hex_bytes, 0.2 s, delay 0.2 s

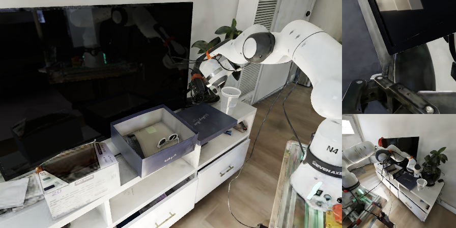R 134 654 1243, -61 76 24, -27 -48 84, 85. Camera 918, 2 53 85, 100 -5 0

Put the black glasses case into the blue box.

800800800800800800066
